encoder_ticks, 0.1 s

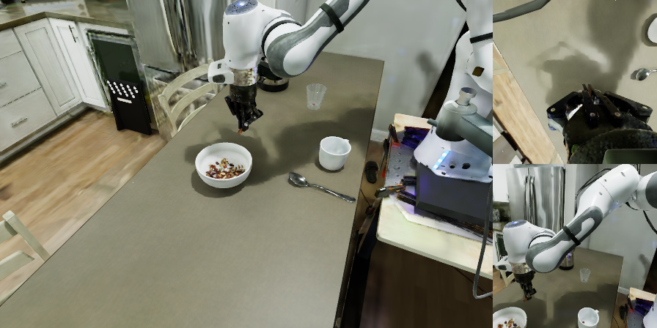R joints 15 23 12 -108 -17 130 -33, 576 251 117, 6 -14 -99, -94 33 -10, 9. Camera 264 915 620, 31 -68 -67, -91 -41 0
2213,2309,2189,815,1858,3530,1678,9

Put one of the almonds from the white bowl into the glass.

2185,2226,2169,695,1888,3576,1733,0
